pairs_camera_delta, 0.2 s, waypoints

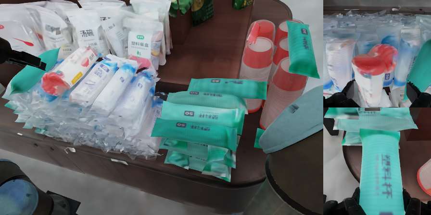R 486 144 812, -32 44 84, 37 -75 54, 67. L -428 -141 765, 29 16 94, -93 -16 31, 88. Camera 965, -17 -62 -77

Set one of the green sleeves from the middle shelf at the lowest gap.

R: position x=-6 y=+83 z=+78 rotation rx=-0.1 ry=+1.3 rz=+0.0 grip=-40
